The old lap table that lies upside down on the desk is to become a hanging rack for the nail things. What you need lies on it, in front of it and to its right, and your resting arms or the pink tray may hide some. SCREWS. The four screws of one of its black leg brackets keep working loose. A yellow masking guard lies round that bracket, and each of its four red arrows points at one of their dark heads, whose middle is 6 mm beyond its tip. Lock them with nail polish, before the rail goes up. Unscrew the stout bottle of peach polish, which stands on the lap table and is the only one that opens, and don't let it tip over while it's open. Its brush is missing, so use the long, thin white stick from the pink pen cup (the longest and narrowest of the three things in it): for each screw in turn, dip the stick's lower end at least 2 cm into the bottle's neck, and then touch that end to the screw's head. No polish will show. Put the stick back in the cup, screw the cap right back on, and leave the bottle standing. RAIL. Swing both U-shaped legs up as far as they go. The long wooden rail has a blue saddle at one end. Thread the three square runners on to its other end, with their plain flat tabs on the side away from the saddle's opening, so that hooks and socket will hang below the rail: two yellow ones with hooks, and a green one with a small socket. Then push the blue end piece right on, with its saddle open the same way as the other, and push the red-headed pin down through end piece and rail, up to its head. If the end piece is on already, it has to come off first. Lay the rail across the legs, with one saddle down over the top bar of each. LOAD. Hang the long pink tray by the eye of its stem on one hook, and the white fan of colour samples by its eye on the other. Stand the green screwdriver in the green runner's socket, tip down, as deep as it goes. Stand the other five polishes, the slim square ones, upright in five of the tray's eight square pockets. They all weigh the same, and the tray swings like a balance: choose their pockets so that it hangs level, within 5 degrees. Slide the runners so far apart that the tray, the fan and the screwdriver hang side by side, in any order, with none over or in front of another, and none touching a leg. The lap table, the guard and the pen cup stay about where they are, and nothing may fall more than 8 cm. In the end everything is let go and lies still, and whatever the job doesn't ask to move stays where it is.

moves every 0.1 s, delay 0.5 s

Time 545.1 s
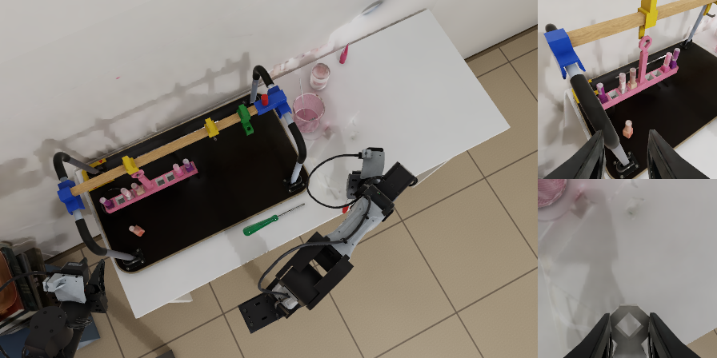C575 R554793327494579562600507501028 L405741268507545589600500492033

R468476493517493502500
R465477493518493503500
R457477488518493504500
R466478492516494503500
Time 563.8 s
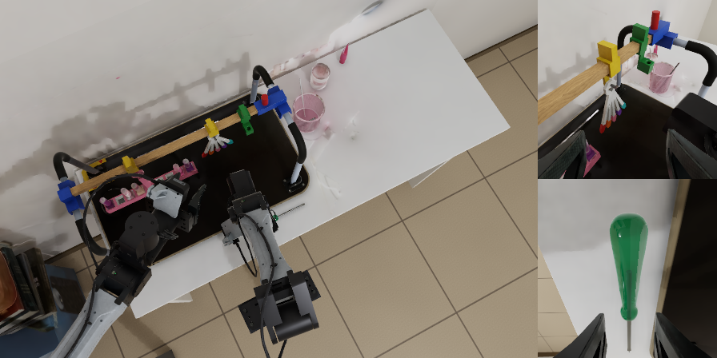C575 R494805298515599507454500589036 L455738310542533585590499456060

R504515505
R503514505
R503514504
R503511503
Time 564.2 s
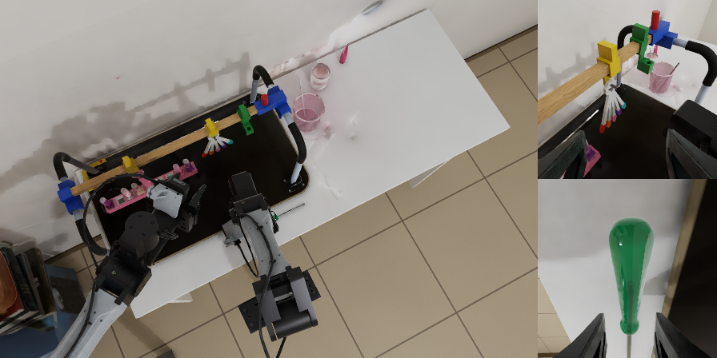C575 R494809299515599508454500589036 L455738310542533585590499456060

R503508502
R503506502
R503506502
R503506501
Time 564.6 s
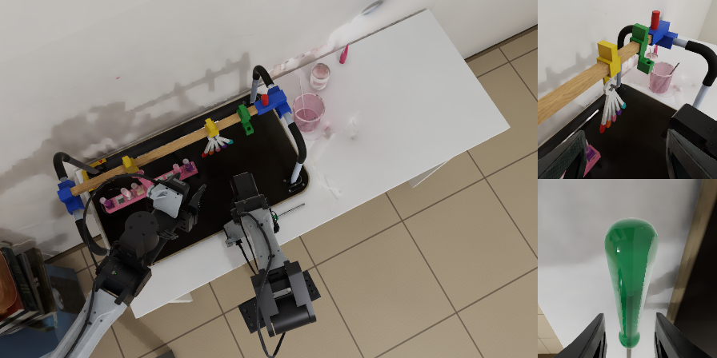C575 R495811299515599508454500589036 L455738310542533585590499456060

R503506501
R502505500
R501503500
hold
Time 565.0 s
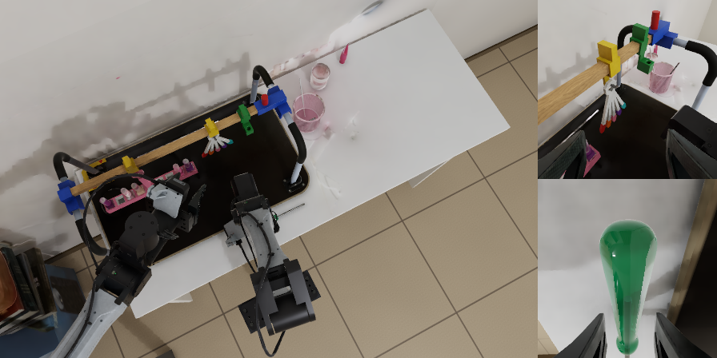C575 R495812300515598509454499589036 L455738310542533585590499456060

hold
hold
hold
R500500500500500500464
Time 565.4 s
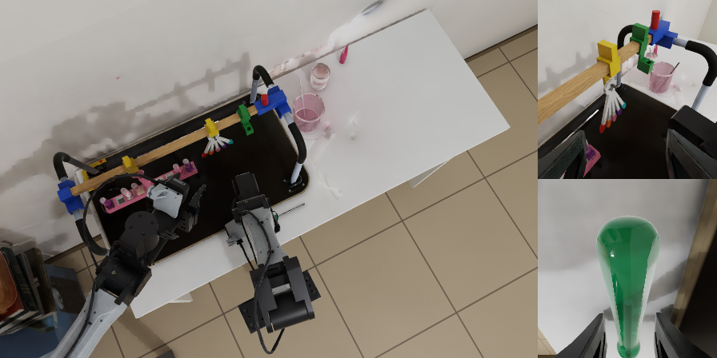C575 R495813300515599508455500589036 L455739310542533585590499456060

R500500500500500500464
R500500500500500500483
R500500500500500500483
R500500500500500500483
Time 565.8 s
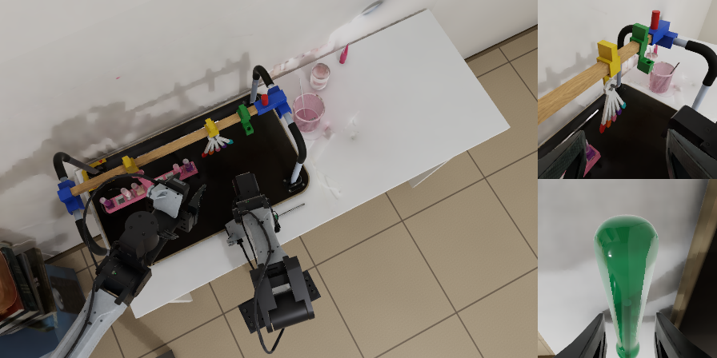C575 R495813300515598508455499589036 L455739310542533585590499456060

R500488500
R500477500
R500466500
R500458502
R500462502502503504490
R500469500501506507490
R500471502502509513490
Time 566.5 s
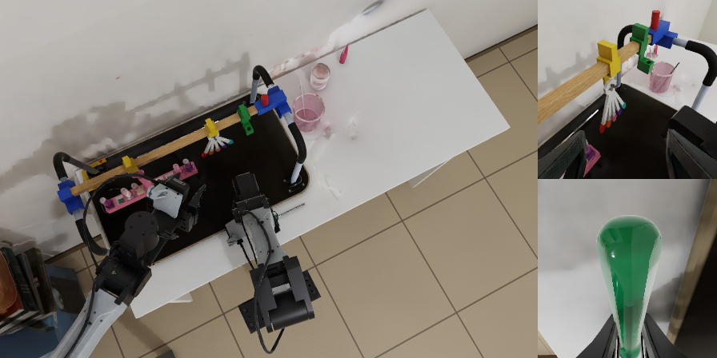C575 R496812299516599507455501589019 L455739310542533585590499456060

R496469505504511518490
R493465510507512522490
R489463511508512523490
R488464511507512524490
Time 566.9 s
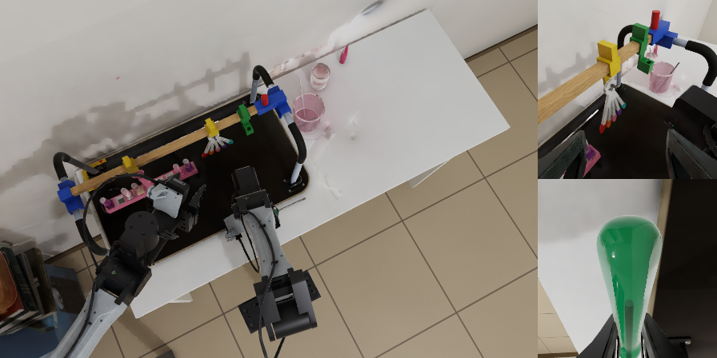C575 R496802302514599510457496590019 L455739310542533585590499456060

R487464511507513525490
R487464511507514526490
R486463511508514526490
R486461512509514527490
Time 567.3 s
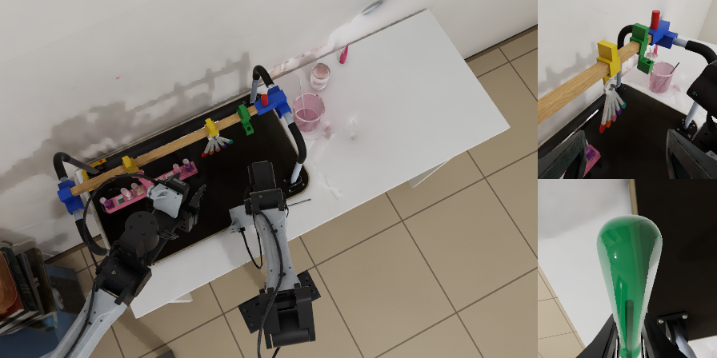C575 R497793305497599515473484595019 L455739310542533585590499456060

R486460512509514527490
R486459513510514527490
R485458514510514527490
R485457515510514527490
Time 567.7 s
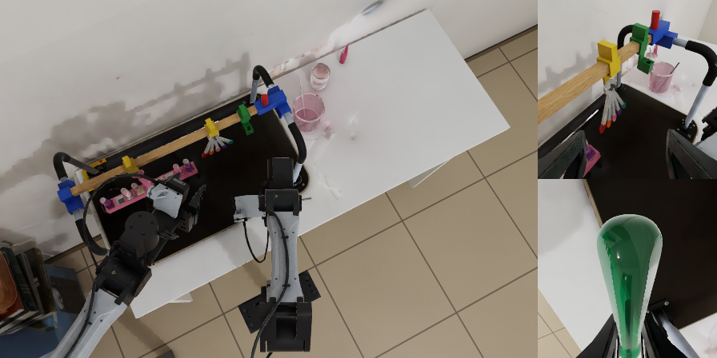C575 R497785309480595523492475596019 L455739310542533585590499456060

R487455517511514527490
R487454517512515527490
R488453518513515527490
R488451519513514527490
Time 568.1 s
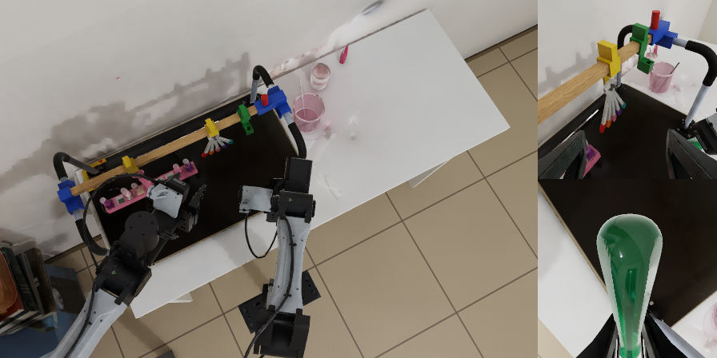C575 R496778311466588532510470595019 L455739310542533585590499456060

R489452519512514528490
R489452519512514528490
R489451518512514528490
R490451517512514528490
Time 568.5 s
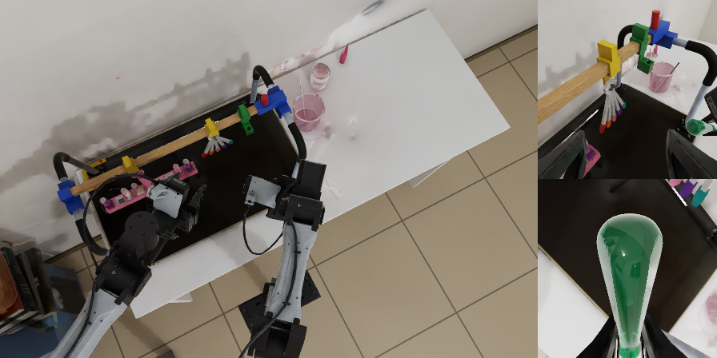C575 R495769315453576546535468588019 L455739310542533585590499456060

R491450517512514528490
R493450518512514527490
R493448518513514527490
R494447518514513526490
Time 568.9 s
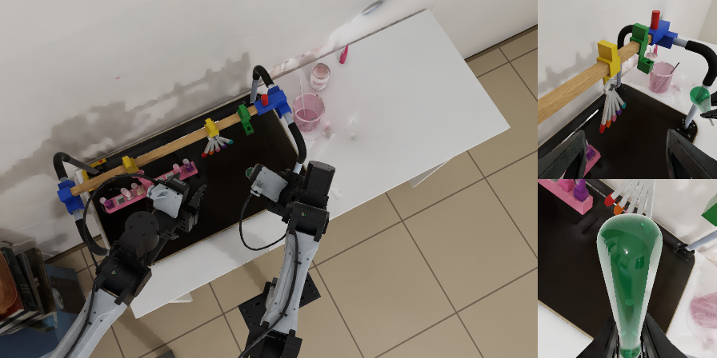C575 R494761319447562558553471580019 L455739310542533585590499456060

R493446517514513526490
R493446516514512524490
R493446515514511522490
R496445516513511519490
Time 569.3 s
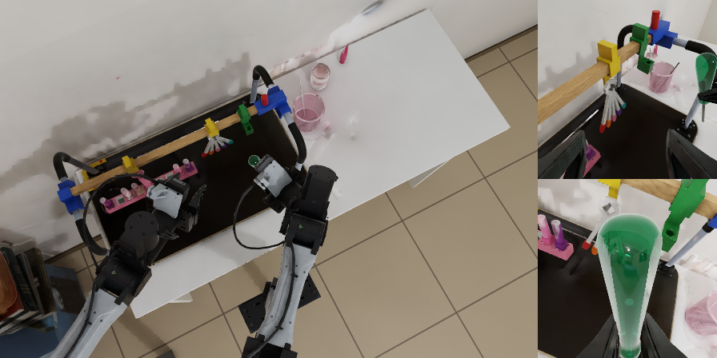C575 R494751324447544572574482565019 L455739310542533585590499456060

R498444516513510517490
R498442515512509513490
R498439515512507510490
R498440513512505508490
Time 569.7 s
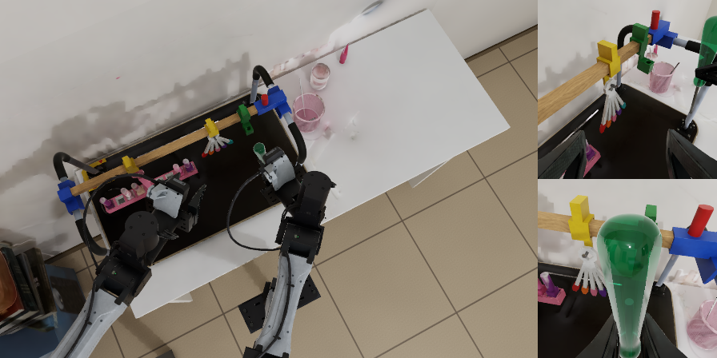C575 R493744327449530581583494555019 L455739310542533585590499456060

R499445511511504506490
R495457511510502504490
R491465513509501503490
R491471509509500502490
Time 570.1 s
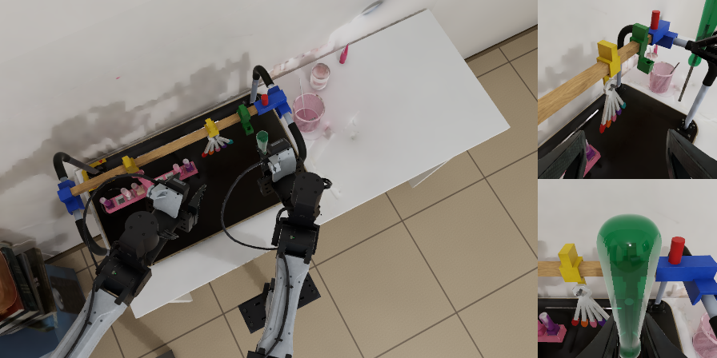C575 R493735332454521586588503547019 L455739310542533585590499456060

R492471508510500501490
R494468508511501501490
R492467509511500501490
R493466506511500501490
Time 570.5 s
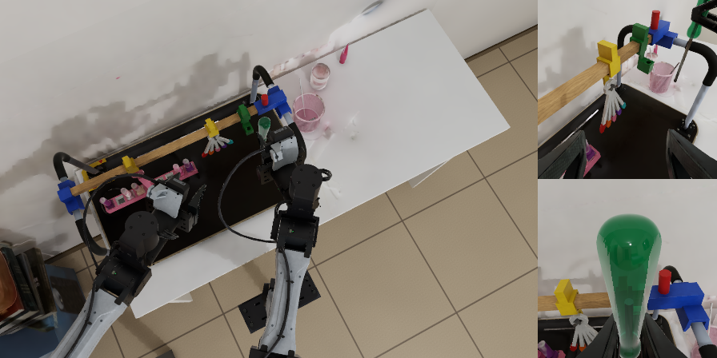C575 R493729336456518588590506544019 L455739310542533585590499456060

R493466506512500501490
R493466506512500501490
R492466507512499501490
R492466508511500501490
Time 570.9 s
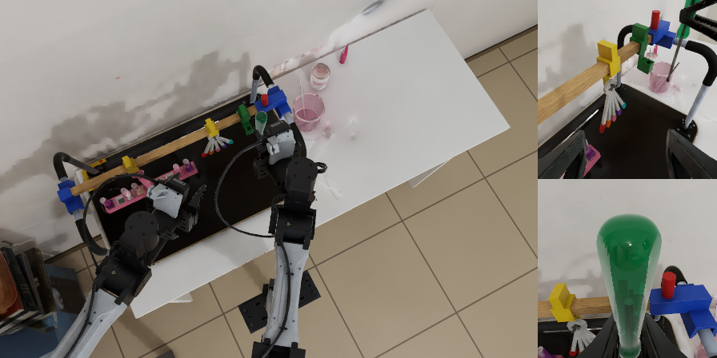C575 R491730339456520588590507543019 L455739310542533585590499456060

R493465505511500501490
R494465502512500501490
R496466500512500501490
R496467500511499502490
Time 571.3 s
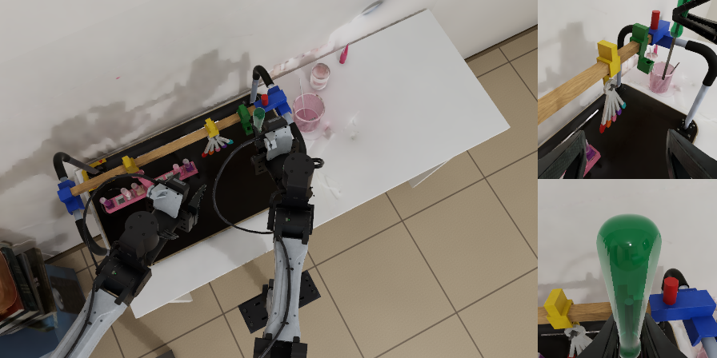C575 R490730341456519588590507544019 L455739310542533585590499456060

R495467499511499502490
R495468499511499502490
R496470499510499501490
R497477499508500501490
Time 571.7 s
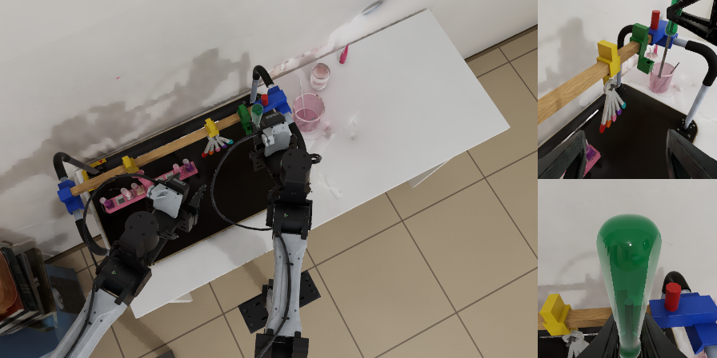C575 R490730342456519588590506543019 L455739310542533585590499456060

R499485498505500500490
R499493498
R500498498
hold
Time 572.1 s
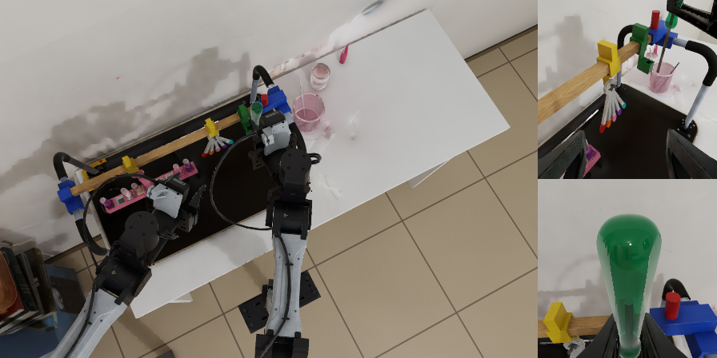C575 R489724343456513589590505544019 L455739310542533585590499456060

hold
hold
hold
R499501503
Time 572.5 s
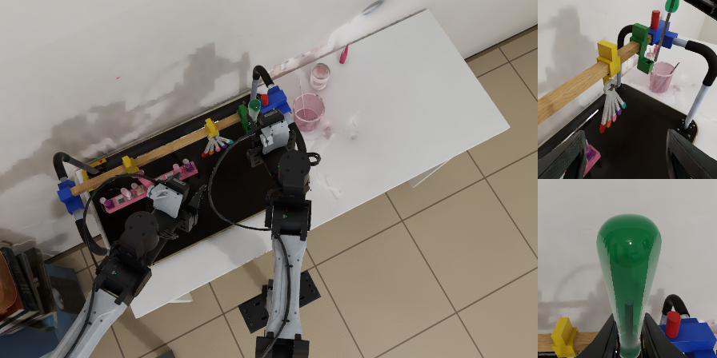C575 R488721343456510589590503544019 L455739310542533585590499456060

R498501505500500500490
R497501508
R497503511500500501490
R498506511
R499508508
R500508506
R500508505
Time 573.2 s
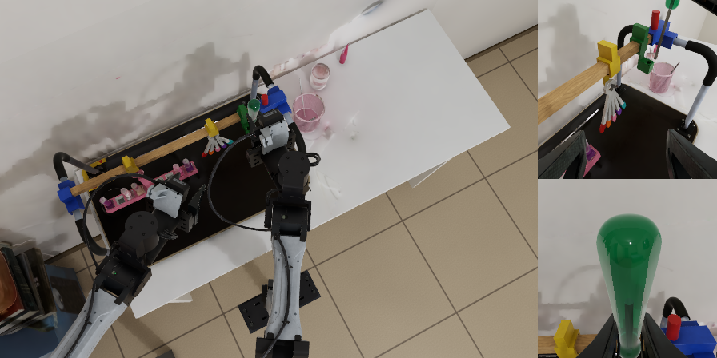C575 R488720342455509589589503545019 L455739310542533585590499456060

R500510505
R500511505
R500512505
R501512505
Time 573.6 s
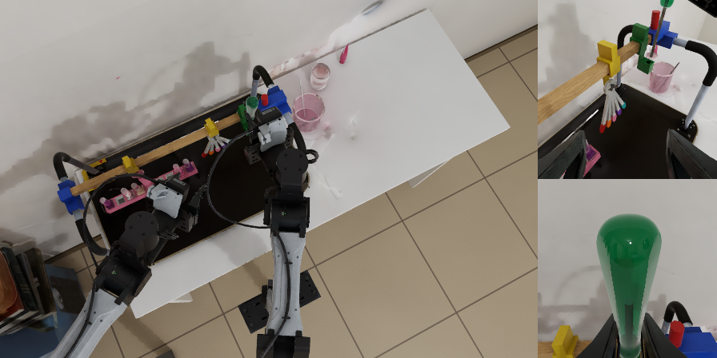C575 R487719344455507589589502545019 L455739310542533585590499456060

R501512504
R501511503
R500507502
R500502500
hold
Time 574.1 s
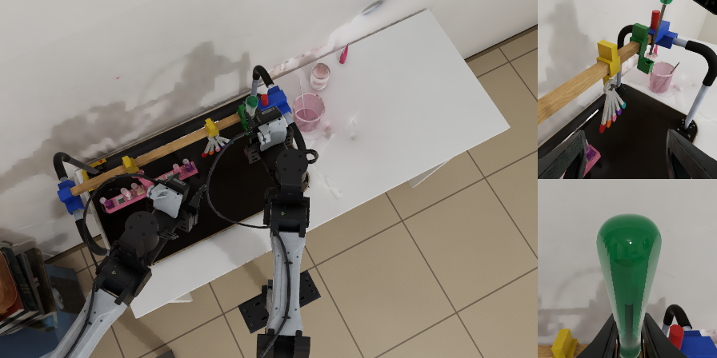C575 R487719344455507589589502545019 L455739310542533585590499456060

hold
hold
R500501500
R500502500
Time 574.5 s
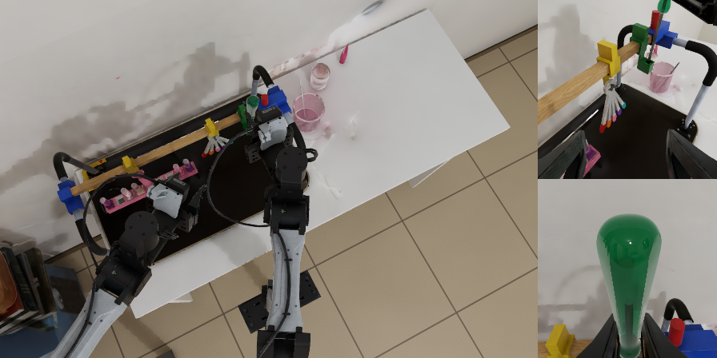C575 R487722345455509589589504544019 L455739310542533585590499456060

R500503500
R499504500
R499504500
R499503500
R500503500
R500502500
hold
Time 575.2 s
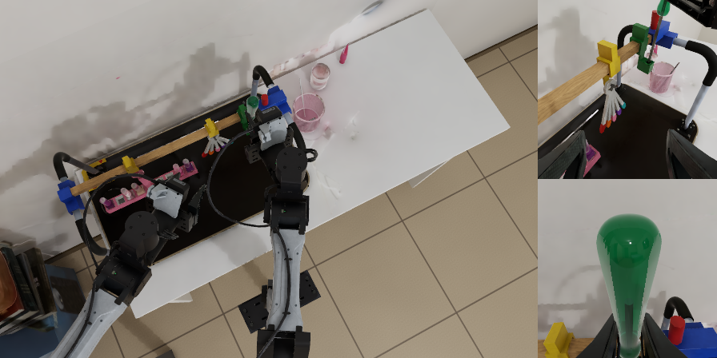C575 R487724345455509589589504544019 L455739310542533585590499456060

hold
R500498499
R500498499
hold
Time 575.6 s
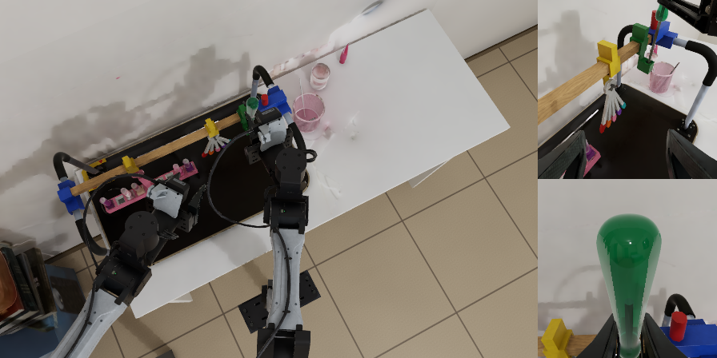C575 R487726346455510589589504545019 L455739310542533585590499456060

hold
R499504500
R499509500
R498518501
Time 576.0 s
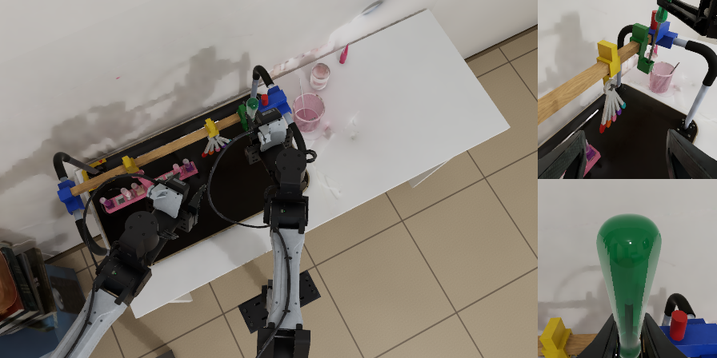C575 R487726346455509589589504545019 L455739310542533585590499456060

R498523501
R498524502
R498522502
R498512503503501500490
R498511503
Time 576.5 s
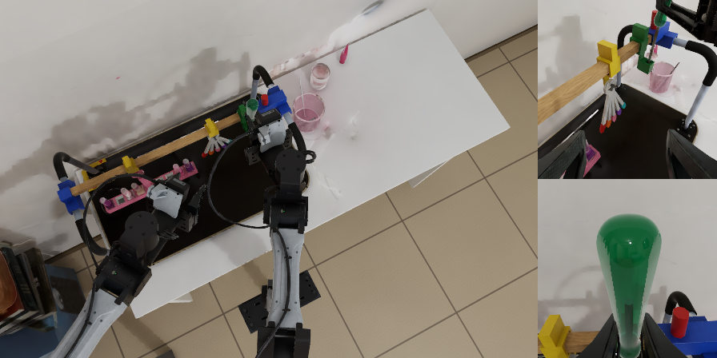C575 R487729346455510589589504545019 L455739310542533585590499456060

R499510504
R500512504
R500511504
R499509503
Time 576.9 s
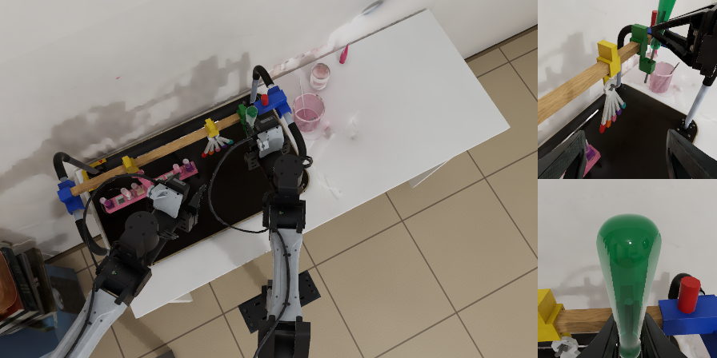C575 R486738345455510589589504544019 L455739310542533585590499456060

R499507503
R499507503
R499508503
R499509503
